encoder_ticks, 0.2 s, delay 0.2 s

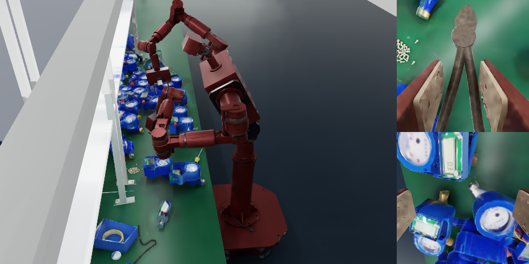R joints 58 58 -37 -93 122 76 -44, 463 -365 219, -16 -1 -99, 99 1 -16, 74. L joints -22 94 -8 -100 -70 90 -61, 504 34 181, 22 -20 -95, -66 -75 1, 25. Base. Head 0 65. Camera 411 1685 1301, -7 -82 -56, -100 8 0
2707,2713,1621,984,3437,2910,1549,74,1795,3114,1961,911,1251,3074,1357,25,0,0,2048,2048,2787

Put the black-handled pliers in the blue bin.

2707,2714,1621,984,3437,2910,1549,74,1807,2945,1910,788,1210,3129,1342,0,0,0,2047,2048,2786
